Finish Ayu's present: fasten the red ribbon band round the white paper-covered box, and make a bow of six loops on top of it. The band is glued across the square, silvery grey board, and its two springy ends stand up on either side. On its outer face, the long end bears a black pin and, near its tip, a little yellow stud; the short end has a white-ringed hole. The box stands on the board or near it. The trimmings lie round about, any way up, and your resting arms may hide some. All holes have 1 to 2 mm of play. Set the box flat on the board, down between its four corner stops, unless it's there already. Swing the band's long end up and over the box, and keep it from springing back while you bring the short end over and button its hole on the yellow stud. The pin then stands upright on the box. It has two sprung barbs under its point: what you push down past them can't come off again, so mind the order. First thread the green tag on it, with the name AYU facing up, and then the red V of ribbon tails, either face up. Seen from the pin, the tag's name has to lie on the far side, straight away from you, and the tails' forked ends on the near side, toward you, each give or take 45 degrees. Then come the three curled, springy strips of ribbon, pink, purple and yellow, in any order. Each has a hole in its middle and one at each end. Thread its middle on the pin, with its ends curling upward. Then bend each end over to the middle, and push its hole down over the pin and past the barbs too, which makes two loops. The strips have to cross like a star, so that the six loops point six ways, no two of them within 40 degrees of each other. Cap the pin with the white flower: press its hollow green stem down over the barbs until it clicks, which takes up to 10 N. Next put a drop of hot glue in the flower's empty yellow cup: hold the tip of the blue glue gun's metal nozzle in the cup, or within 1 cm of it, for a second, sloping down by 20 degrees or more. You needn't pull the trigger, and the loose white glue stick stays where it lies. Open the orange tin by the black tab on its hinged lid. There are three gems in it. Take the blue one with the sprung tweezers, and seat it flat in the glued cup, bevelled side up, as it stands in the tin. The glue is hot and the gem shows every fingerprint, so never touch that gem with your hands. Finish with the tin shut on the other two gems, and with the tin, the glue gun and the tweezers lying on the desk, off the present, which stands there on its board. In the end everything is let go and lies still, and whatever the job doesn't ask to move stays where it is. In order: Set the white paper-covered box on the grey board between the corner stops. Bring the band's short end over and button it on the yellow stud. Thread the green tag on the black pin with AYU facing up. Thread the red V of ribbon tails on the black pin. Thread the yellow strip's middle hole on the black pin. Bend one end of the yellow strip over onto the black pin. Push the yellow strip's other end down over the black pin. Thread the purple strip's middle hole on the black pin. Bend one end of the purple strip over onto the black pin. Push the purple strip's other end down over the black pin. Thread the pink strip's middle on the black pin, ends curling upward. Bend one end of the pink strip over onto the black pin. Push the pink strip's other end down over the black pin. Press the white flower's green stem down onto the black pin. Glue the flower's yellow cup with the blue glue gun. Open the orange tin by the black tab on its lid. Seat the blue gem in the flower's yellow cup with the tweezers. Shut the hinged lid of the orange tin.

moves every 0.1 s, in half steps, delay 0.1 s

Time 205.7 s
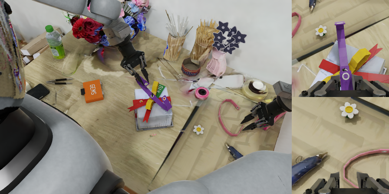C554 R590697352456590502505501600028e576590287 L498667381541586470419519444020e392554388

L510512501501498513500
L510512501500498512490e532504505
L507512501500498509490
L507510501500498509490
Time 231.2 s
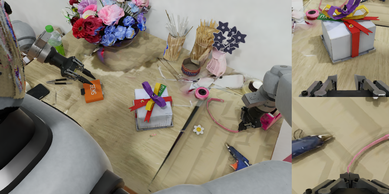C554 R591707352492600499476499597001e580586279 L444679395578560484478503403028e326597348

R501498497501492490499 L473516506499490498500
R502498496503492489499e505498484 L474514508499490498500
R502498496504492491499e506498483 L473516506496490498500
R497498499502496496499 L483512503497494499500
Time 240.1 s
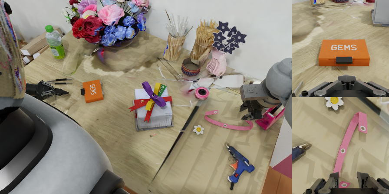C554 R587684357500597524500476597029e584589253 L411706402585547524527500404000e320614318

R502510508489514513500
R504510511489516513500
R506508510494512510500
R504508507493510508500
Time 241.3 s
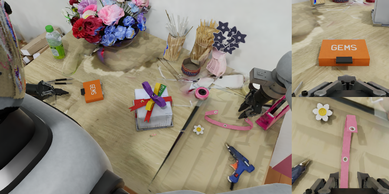C554 R586688360483598512524493597029e583593267 L411706402585547524527500404000e320614318

R506508503492510507500
R504510502492510509500
R502508503493508508500
R505504504
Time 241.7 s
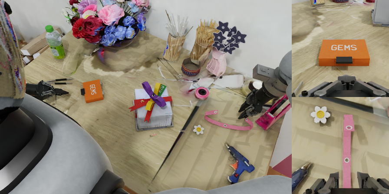C554 R587689361478597508530499595029e582593272 L411706402585547524527500404000e320614318

Re499490507
Re500488504
hold
hold
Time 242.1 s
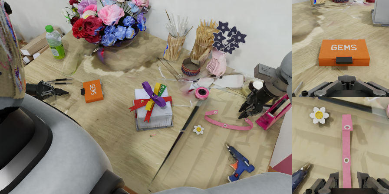C554 R587690361477597507531500595029e581592273 L411706402585547524527500404000e320614318

hold
hold
hold
hold
hold
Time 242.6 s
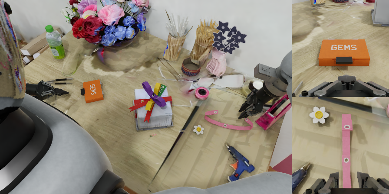C554 R587690361477597507531500595029e581592274 L411706402585547524527500404000e320614318

R490526503
R483550507
R478572501
R484570500
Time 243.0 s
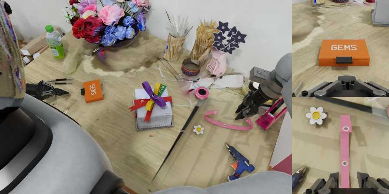C554 R585698363477597508531500595029e581595275 L411706402585547524527500404000e320614318

R489546497
R492538498
R494536501
R490540499
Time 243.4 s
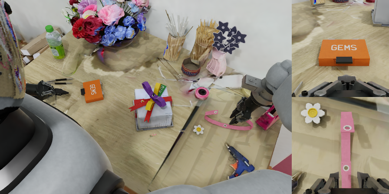C554 R583705363477597508531500595029e580599277 L411706402585547524527500404000e320614318

R493532499
R497518499
R497514499
R497516499
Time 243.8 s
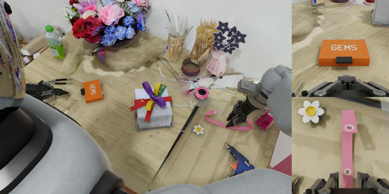C554 R582710363477597507531500595029e579601279 L411706402585547524527500404000e320614318

R496518498
R496516498
R499510498
R499510498
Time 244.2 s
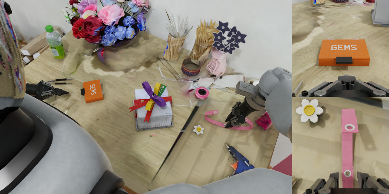C554 R581713363476597507531500595029e578603279 L411706402585547524527500404000e320614318

R500510500
R497512499
R497512499
R498508497
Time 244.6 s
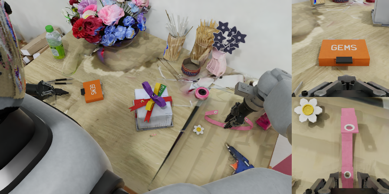C554 R581714364477597507531500595029e578603280 L411706402585547524527500404000e320614318

R501504497
R501502497500498500482
R501502497500498500482
R501502497499500498487
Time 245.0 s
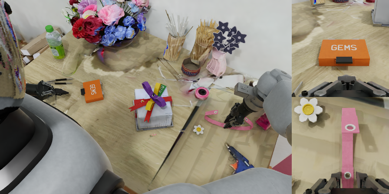C554 R581715364476597507530500595023e578604280 L411706402585547524527500404000e320614318

R501502497499500498492
R501502497500500500492
R501502497500500500492
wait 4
R499474498
R496448498
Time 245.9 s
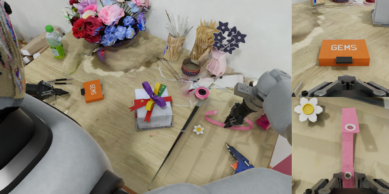C554 R581714363477597507530501595020e579602278 L411706402585547524527500404000e320614318

R472422504505494497490
R444412506509490495490
R422410505510488497490
R418410505510486497490
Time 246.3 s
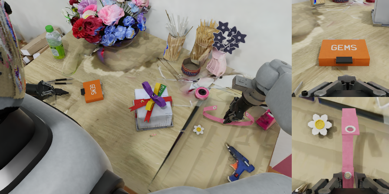C554 R572699362480597509526497596020e581595272 L411706402585547524527500404000e320614318

R421410503510486494490
R419408502510486494490
R417410503510486494490e505476476
R417414503510486494490e503480485
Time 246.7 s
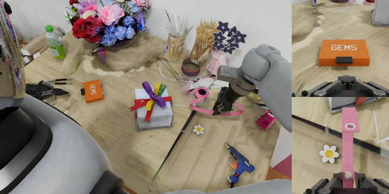C554 R558682362483598513518490598020e582587268 L411706402585547524527500404000e320614318

R411422509501484502490
R410428512490484506490
R421440522488486507490
R433452524489488509490
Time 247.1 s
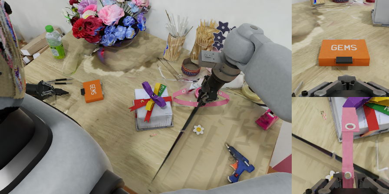C554 R540669363479598506508496600020e581583274 L411706402585547524527500404000e320614318

R438460521487488510490
R436466525491488508490e471462567
R432472529492488507490e467458567
R445480524493488504490
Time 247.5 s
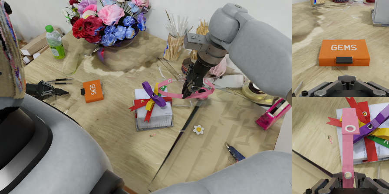C554 R528664366473596497500503600020e577579285 L411706402585547524527500404000e320614318

R443496525498486505490
R439506530505486504490
R438510528507488505490e477486536
R458504519506492503490e482474524
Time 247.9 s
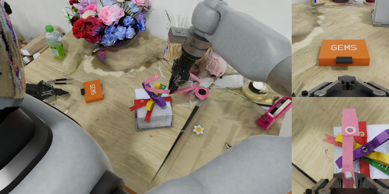C554 R516664371470595494491504600020e572577294 L411706402585547524527500404000e320614318

R478510510504494500490
R475516509503494501490
R474520508
R482514508501496502490
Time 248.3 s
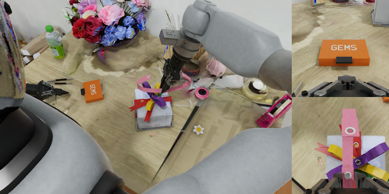C554 R510667374470595495487501599020e569575298 L411706402585547524527500404000e320614318

R492512507e492486509
R498512504e492482507
R503512501
R501510502
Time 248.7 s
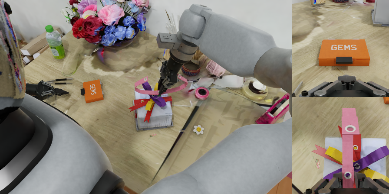C554 R509670374469595495486500599020e568575300 L411706402585547524527500404000e320614318

R498510501
R498510501
R497508502
R497504502e494488506
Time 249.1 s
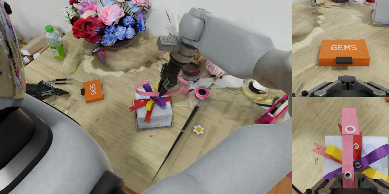C554 R509673374469595495486500599020e568575300 L411706402585547524527500404000e320614318

Re495486503
R502496503
R499494503
R499496503
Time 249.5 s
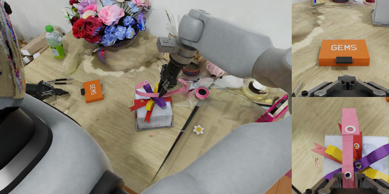C554 R509673374469595495486500599020e567574300 L411706402585547524527500404000e320614318

R499496503
R498496501
R498496501
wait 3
R495502503
R492504507
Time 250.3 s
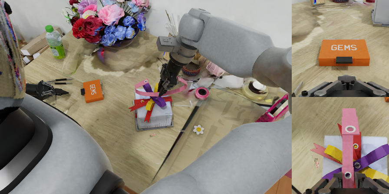C554 R509673374469595495486500599020e567574301 L411706402585547524527500404000e320614318

R492504507
R493506508
R492506509
R493504508
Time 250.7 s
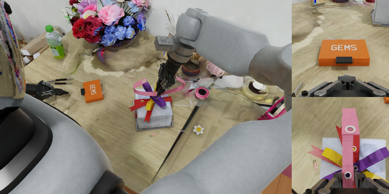C554 R507673375469595495485500599020e566575302 L411706402585547524527500404000e320614318

R493504508
R492506509
R493506508
R493506508
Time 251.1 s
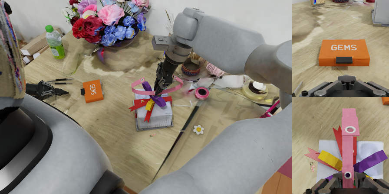C554 R505674377469595495485500599020e565575304 L411706402585547524527500404000e320614318

R493506508
R492506507
R497504506
R500502504
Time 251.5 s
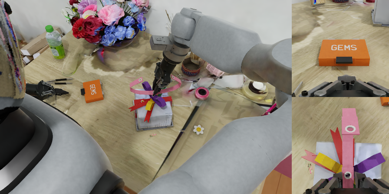C554 R504675378469595495485500599020e564576305 L411706402585547524527500404000e320614318

R501506502
R500510500
R500512500
R503514501
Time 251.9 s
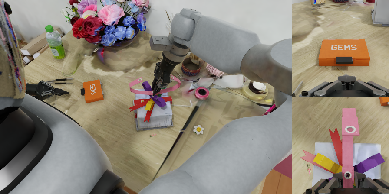C554 R504676378469595495485500599020e564576305 L411706402585547524527500404000e320614318

R503516501
R503518501
R502514499
R502514499
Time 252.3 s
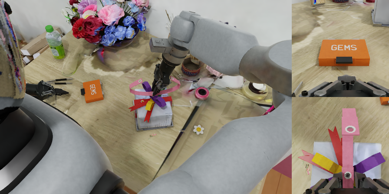C554 R504678379469595495486500599020e563578306 L411706402585547524527500404000e320614318

R502516499
R501520497
R501520497
R501520497
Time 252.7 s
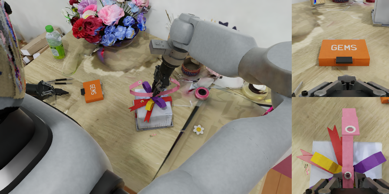C554 R503680379469595496486500599020e563578306 L411706402585547524527500404000e320614318

R502518499
R503514498
R503510498
R503508498
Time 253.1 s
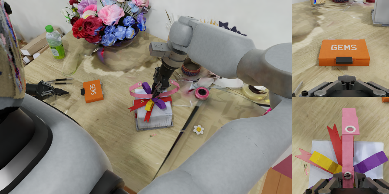C554 R503682379469595496486500599020e563580307 L411706402585547524527500404000e320614318

R503506498
R503506498
R501506497
R501504497
hold
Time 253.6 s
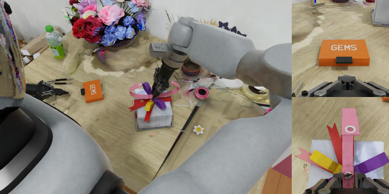C554 R503682379469595496486500599020e563580307 L411706402585547524527500404000e320614318

hold
hold
R502500499500500500514
R500500500500500500511
R500500500500500500508
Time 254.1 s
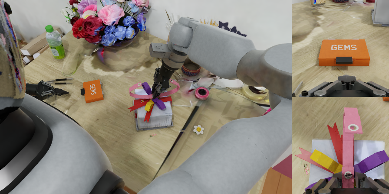C554 R504682378469595496486500599028e563580307 L411706402585547524527500404000e320614318

hold
hold
hold
hold
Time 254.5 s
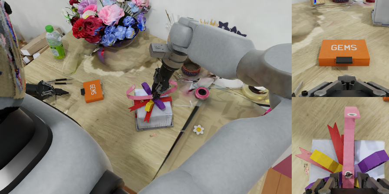C554 R504682378469595495486500599029e563579306 L411706402585547524527500404000e320614318

R505480502500500500505
R513462502500500500505
R520430507500502504500
R524410510501500511500
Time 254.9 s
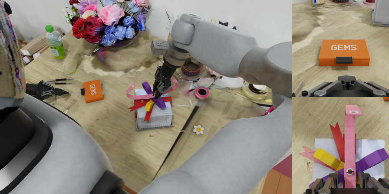C554 R505678378469595494486501599033e564578305 L411706402585547524527500404000e320614318

R534402515502502512500
R538406515501502513500
R556422519501502513512
R575436522501502513512
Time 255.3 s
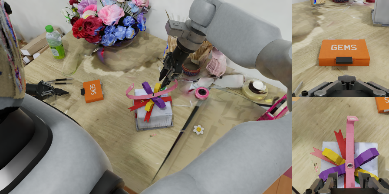C554 R513659378460591492484501599036e567573300 L411706402585547524527500404000e320614318

R571462520501504511525
R549480518502504508519
R534490511499502507513e493484504
R528490509501500506500e490476506
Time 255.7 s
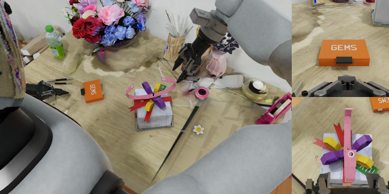C554 R523654380453588492486501599061e568573299 L411706402585547524527500404000e320614318

R531494510
R521494509501502502500
R513494507
R513496507e491482508
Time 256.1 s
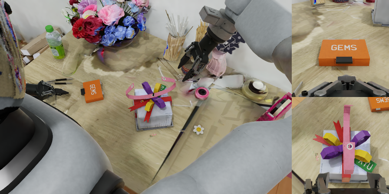C554 R528654381452588493486501599061e567570300 L411706402585547524527500404000e320614318

R512494505501500502500e489478509
R519494505
R515494506501500502500
R506494506
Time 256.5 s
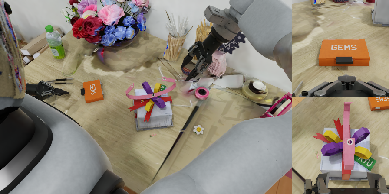C554 R531653381451587493486500599061e566569300 L411706402585547524527500404000e320614318

R501498506e494490506
R498496504e493488504
R502496503
R500494504
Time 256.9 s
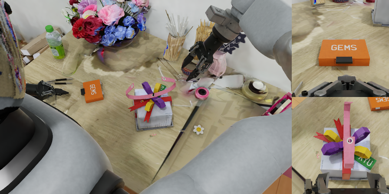C554 R531653382451587492486501599061e565568301 L411706402585547524527500404000e320614318

R499496503
R499496503
R499496503
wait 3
R474504499498500501490
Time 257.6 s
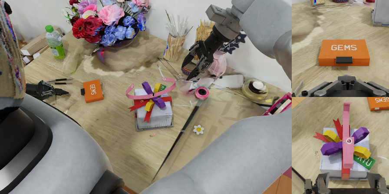C554 R531653382451587493486500599061e565567301 L411706402585547524527500404000e320614318

R450508496497500499490
R433512492495498498481
R435512491495498498487
R444516490496500498485
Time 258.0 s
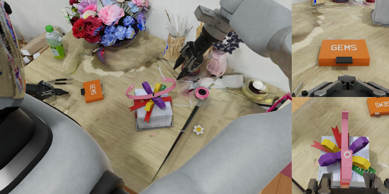C554 R522654382451587492486502599046e564566302 L411706402585547524527500404000e320614318

R451516491497500499491e485484511
R469522490497498499494e488490511
R485526490
R493518492
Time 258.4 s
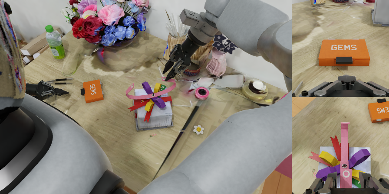C554 R513657381451587491486503599035e561565304 L411706402585547524527500404000e320614318

R496510493
R500506496499500498477
R501506497499500498477
R502504496497500499484
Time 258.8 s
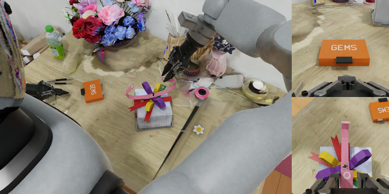C554 R513658381451587491486503599024e561565304 L411706402585547524527500404000e320614318

R501504497498500501493
R501504497500500500493
R501502497500500500493
R491522496503500485490
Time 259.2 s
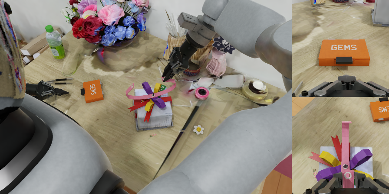C554 R512659381452587490486503599019e561564305 L411706402585547524527500404000e320614318

R482542492507500471490
R473528490505496481490
R482524492503496489490
R494532497504500486490
